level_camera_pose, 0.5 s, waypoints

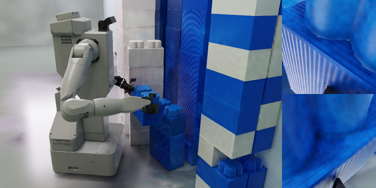R 83 691 1552, 25 59 77, 95 0 -31, 0. L -27 684 1851, 76 40 -51, -51 -11 -85, 0. Camera 1268, 0 34 94, 100 0 0
R521673638525559577595500469000 L493671713576540449449489415000

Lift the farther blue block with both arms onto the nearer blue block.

R528653649519555581597500477000 L495653717583536458461484409000
